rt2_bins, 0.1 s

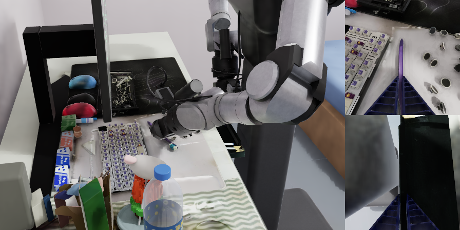R 37 -104 -49, 1 50 -86, 100 0 1, 12. L 288 8 13, 27 -73 -63, -94 -34 0, 9. Camera 444 1051 688, -16 -85 -50, -98 18 0

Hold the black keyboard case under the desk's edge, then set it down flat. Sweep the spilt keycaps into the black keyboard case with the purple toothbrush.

0 128 128 128 128 128 128 255 121 125 127 128 129 128 255
